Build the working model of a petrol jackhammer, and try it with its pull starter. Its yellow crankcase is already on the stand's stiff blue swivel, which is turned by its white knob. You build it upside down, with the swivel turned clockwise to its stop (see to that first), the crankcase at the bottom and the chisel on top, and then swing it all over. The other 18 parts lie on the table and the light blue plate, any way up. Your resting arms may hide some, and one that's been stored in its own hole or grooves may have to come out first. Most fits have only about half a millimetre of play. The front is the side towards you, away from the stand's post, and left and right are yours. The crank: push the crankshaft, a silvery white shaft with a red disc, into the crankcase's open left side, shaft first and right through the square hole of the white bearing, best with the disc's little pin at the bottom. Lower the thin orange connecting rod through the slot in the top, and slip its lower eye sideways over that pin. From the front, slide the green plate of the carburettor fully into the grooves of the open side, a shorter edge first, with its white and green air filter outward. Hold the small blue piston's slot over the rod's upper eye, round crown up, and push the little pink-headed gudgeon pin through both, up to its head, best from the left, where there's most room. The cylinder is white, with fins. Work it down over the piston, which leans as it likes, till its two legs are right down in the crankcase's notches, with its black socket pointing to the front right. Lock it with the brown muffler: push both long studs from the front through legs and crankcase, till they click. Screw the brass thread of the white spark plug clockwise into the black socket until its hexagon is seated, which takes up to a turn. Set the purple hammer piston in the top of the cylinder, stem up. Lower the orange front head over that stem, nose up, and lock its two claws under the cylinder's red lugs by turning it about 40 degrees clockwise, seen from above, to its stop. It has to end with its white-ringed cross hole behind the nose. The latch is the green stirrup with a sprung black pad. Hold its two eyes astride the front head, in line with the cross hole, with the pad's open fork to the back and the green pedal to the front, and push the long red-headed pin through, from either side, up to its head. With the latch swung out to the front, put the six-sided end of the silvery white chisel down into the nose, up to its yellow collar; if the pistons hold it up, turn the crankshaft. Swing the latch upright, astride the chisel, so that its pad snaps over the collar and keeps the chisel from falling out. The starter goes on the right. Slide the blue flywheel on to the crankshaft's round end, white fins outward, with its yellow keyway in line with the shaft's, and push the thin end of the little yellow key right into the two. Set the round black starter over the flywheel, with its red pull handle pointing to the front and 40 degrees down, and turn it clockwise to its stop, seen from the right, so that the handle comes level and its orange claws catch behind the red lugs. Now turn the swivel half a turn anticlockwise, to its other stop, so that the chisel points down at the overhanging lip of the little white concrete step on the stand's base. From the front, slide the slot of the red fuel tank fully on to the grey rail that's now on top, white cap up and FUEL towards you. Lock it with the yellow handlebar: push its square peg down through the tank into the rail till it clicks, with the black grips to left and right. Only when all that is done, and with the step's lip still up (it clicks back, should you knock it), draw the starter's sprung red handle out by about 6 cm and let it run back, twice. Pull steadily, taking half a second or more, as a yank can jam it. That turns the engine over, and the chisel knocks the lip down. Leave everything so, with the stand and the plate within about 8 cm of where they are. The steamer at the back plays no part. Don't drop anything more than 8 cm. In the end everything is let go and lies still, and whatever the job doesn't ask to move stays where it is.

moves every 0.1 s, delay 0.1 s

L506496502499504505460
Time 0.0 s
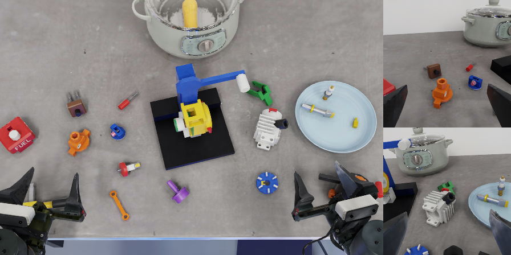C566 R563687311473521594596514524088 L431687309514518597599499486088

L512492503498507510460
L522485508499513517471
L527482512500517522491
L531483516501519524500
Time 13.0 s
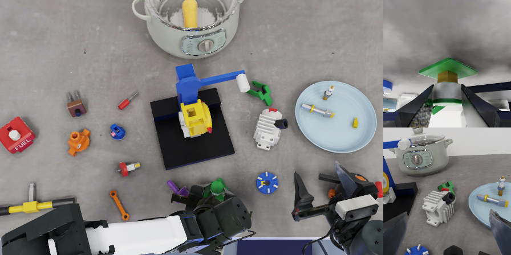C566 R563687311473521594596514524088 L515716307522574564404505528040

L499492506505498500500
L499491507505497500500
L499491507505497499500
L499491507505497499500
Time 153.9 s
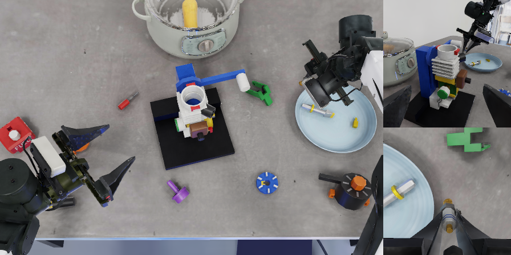C566 R568700370477590536442457569013 L467664317577512562563497422079

R459485492534477507490
R457480489536476506490
R455476487537476506490
R455472484538476505490
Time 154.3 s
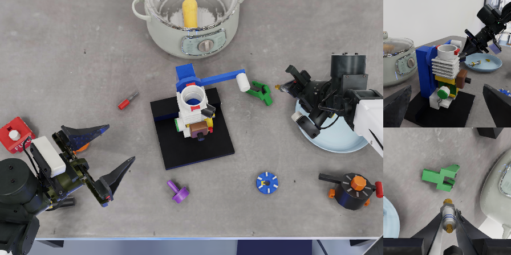C566 R553697363456569557433432530013 L467664317577512562563497422079

R456469481538476505490
R459466473539476504490
R461464465539477503490
R466464457538479503490
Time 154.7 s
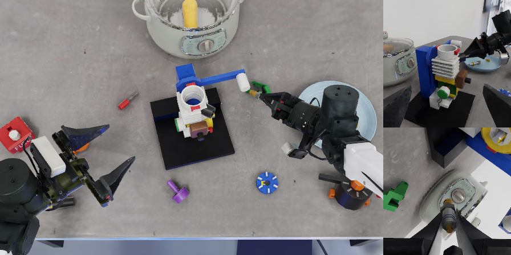C566 R538689353433539564437425479013 L467664317577512562563497422079

R470465452536480503490
R473468452534482502490
R474470453532484501490
R477479476521491501490
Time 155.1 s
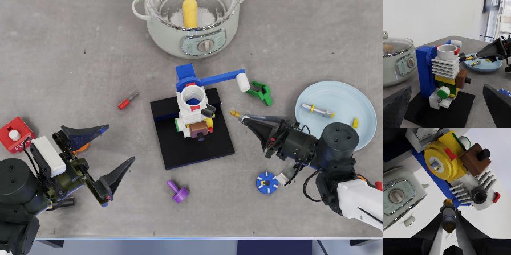C566 R527680334417512555450440437013 L467664317577512562563497422079

R480486498512496501490
R489493507505500500490
R497495505503502500490
R501496503
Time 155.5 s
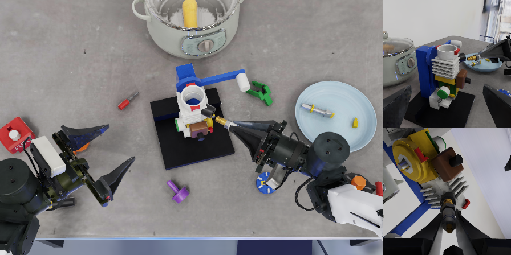C566 R520676330413504549456448427013 L467664317577512562563497422079

R501497503
R501497502
R501497502
R501497501
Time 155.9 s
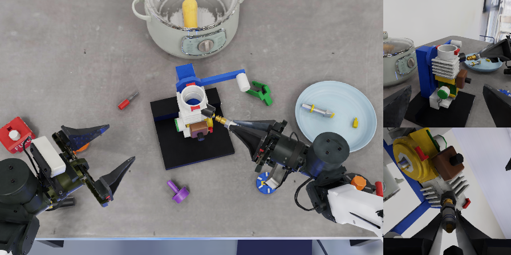C566 R520676331413504550455449427013 L467664317577512562563497422079

R501498501
R500498501
hold
hold
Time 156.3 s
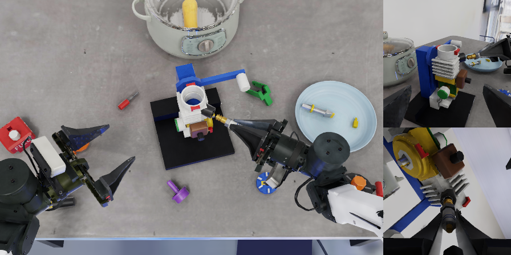C566 R520675331414504551455449427013 L467664317577512562563497422079

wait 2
R498500501
R495499503
R494499503
R496500502
hold
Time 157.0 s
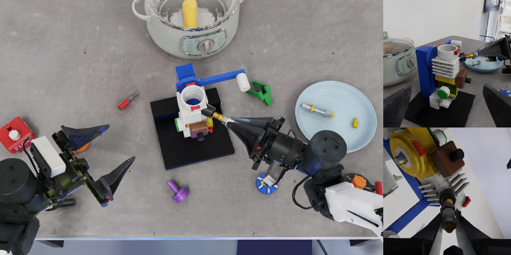C566 R519675332414503551455450426013 L467664317577512562563497422079

hold
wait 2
R500501501
R499500502499501500490
R498500502
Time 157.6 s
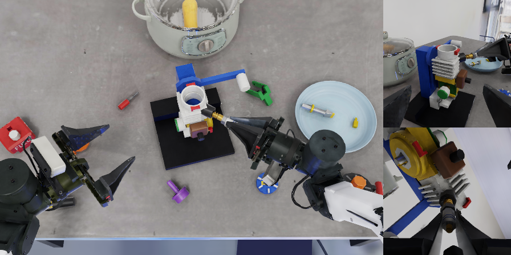C566 R518675332414503551455450427013 L467664317577512562563497422079

R498500502
R497499502
R497500503
R495500503
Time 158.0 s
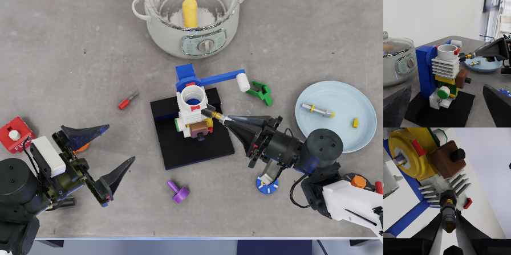C566 R517675333414504551454449427013 L467664317577512562563497422079

R494500504
R495500503
R498500502
hold
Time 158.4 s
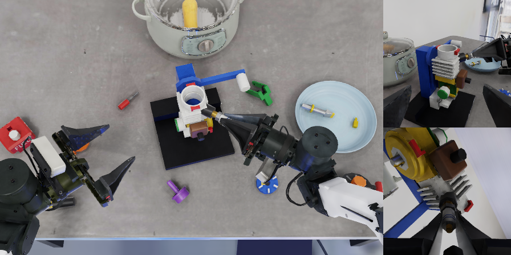C566 R515675334414504551454449427013 L467664317577512562563497422079

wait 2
R500500500480501513490
R499500501460501525490
R498500502447502533490
R497500502444502535490
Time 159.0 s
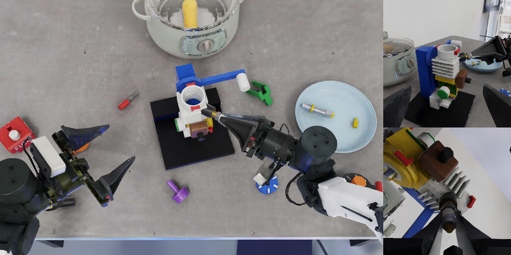C566 R515675335414504551468418453013 L467664317577512562563497422079

R497500502443502535490
R498500501443502535490
R498500501442502536490
R499500500442502536490
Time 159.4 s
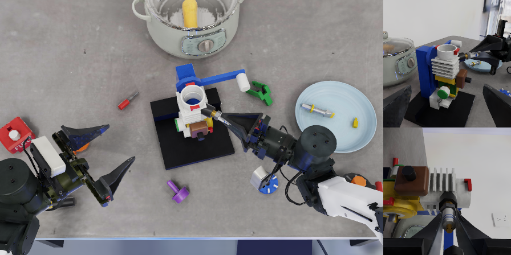C566 R515675335414504551507402519013 L467664317577512562563497422079

R500499500442502536490
R500499500442502536490
R499498500443502536490
R498498501443502536490
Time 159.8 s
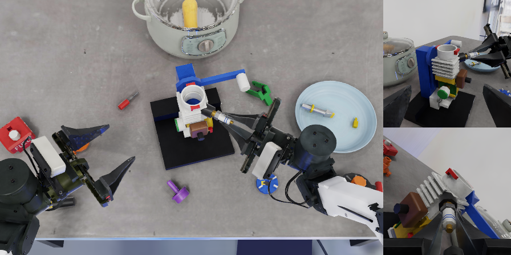C566 R515676335414505551542449575013 L467664317577512562563497422079

R497498502444502536490
R497498502444502536490
R498497502444502536490
R499497502443502536490
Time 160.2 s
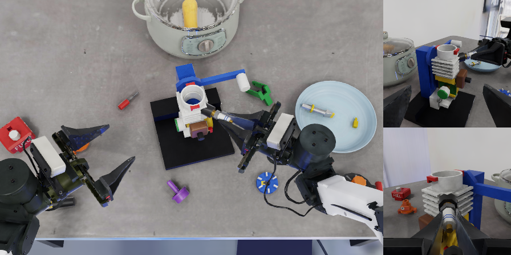C566 R514676335414504551550528582013 L467664317577512562563497422079

R500497502443503535490
R501498501444503535490
R502498502444503535490
R502498502445503535490
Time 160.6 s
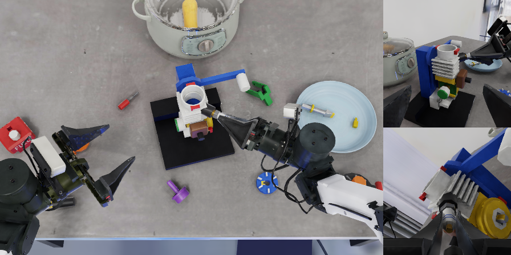C566 R514676334414505550526589536013 L467664317577512562563497422079

R500498503444503535490
R500498503444503535490
R500499503444503535490
R500499503444504535490
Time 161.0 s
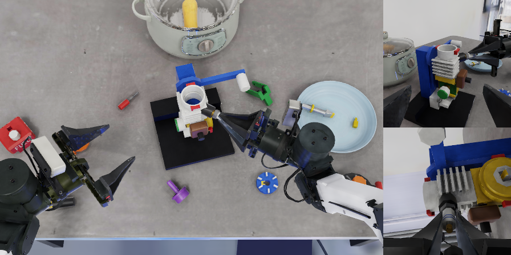C566 R514676334414504550491597476013 L467664317577512562563497422079

R500499503444504535490
R500500503443503534490
R501500503443503535490
R500501502443503535490
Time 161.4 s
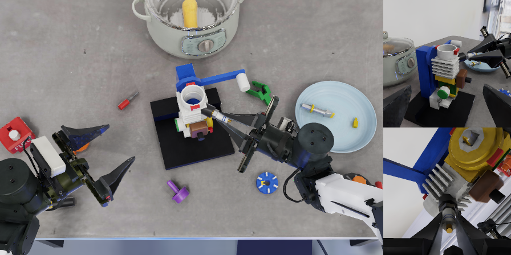C566 R513675335414504550455539420013 L467664317577512562563497422079

R500501502463502522490
R500501502483502510490
R499501502495501503490
R498501503
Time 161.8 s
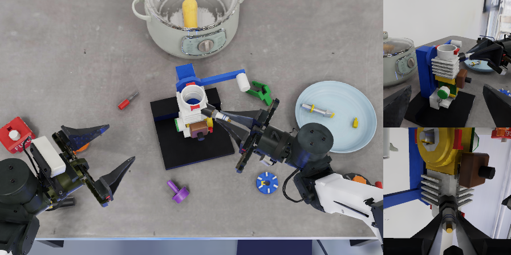C566 R513675335414504550450504414013 L467664317577512562563497422079

R500500500500500500490
hold
hold
hold
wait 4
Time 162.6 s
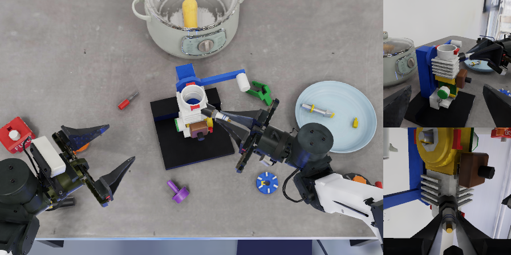C566 R513675335414504550450504414013 L467664317577512562563497422079

R500500500500500500514
R500500500500500500509
R500500500500500500507
hold
hold
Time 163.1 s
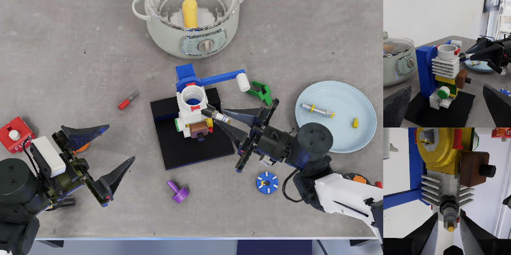C566 R513675335414504551449504414022 L467664317577512562563497422079

hold
R500500500519499489500
R500500500538499477500
R500500500551499469500
R500499500555498467500
R500499500556498467500
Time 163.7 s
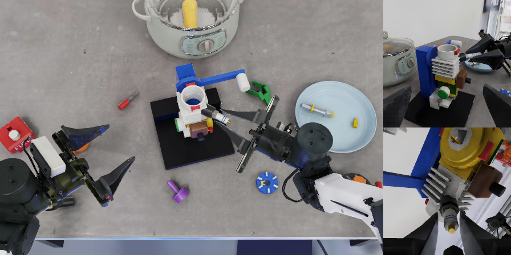C566 R513675335414504551458552425022 L467664317577512562563497422079

R501499501556498467500
R501499500557498466500
R501499500557498466500
R500499500538499478500
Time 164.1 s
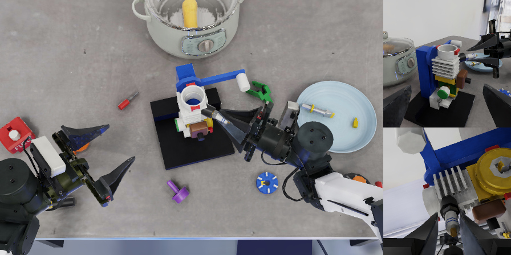C566 R513676335414504551491597477022 L467664317577512562563497422079

R500499500518500490500
R500498500507500497500
R500498500503500499500
hold
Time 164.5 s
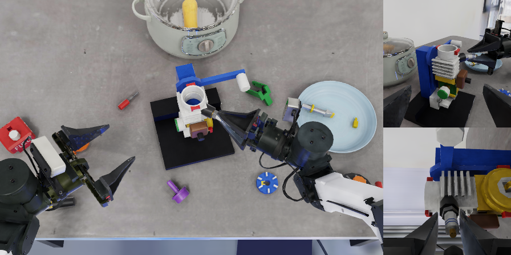C566 R513676335414504551504600499022 L467664317577512562563497422079

hold
R500499500502500499478
R500499500502500499478
R500499500501500500488
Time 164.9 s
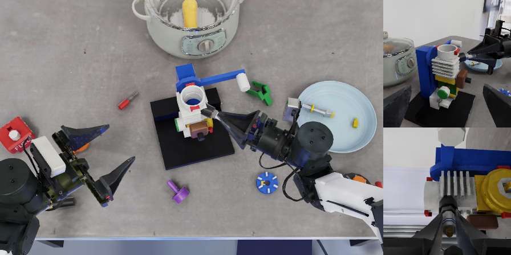C566 R513676335414504551505600500013 L467664317577512562563497422079

R500498500501500500488
R500498500501500500488
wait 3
R500499500481500512490
R499499501462501524490
R498499502449501531490
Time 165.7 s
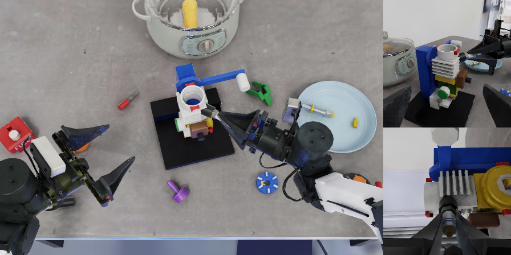C566 R513676335414504551497599488013 L467664317577512562563497422079

R496499503446502533490
R496499503445502534490
R496499503445502534490
R497499502445502534490
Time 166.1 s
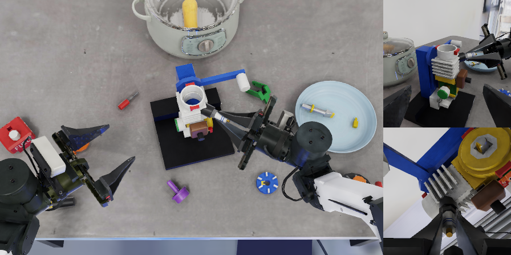C566 R513676335414504550464565433012 L467664317577512562563497422079

R500500500500500500490
R500500500500500500490
hold
R500500501493501504490
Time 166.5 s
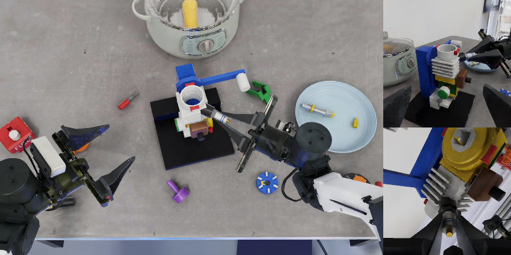C566 R513676335414504551456544422013 L467664317577512562563497422079

R500500501497500502490
hold
hold
R500500501499500501514
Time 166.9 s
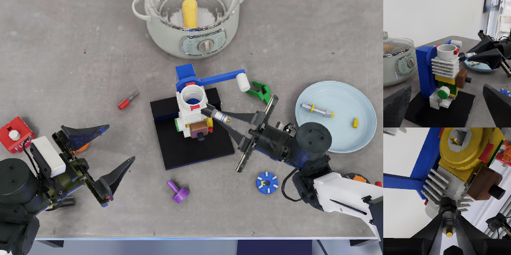C566 R513676335414504551456542421013 L467664317577512562563497422079

R500500501499500500510
R499500501500500500507
R500503500
R500503500
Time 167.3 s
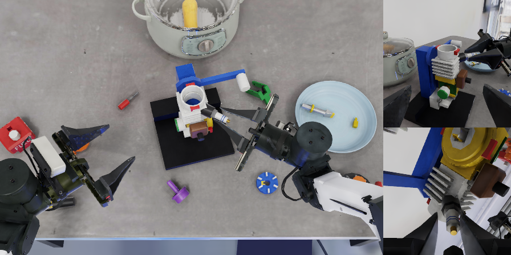C566 R513675336414503551455542421022 L467664317577512562563497422079

R499503499
R500503500
R500503500
R500503500
R500502500
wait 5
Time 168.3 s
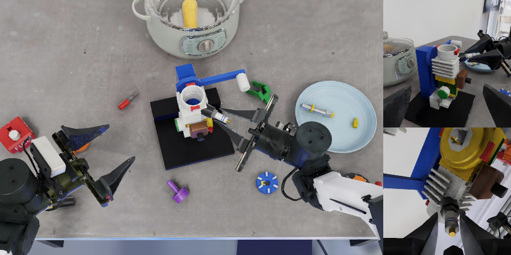C566 R513675336414504551455542421022 L467664317577512562563497422079

R514500491501500499500 L502504502492500499460
R528499482502500498500 L505508505484499497460
R529498480514500489500 L509516507472497494467
R521497482526499481500 L511522508464496493486
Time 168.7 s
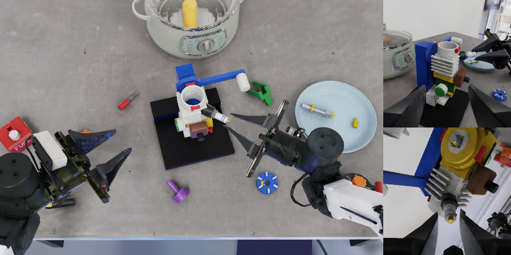C566 R519676332414505551456545422022 L469666318577518561563486424042

R513500487533499476540 L511525506460494494495
R509501490535499474540 L511526503459493495500
R506500492536499474540 L511526500460491497500
R507498493536499474525 L511527499460490498500
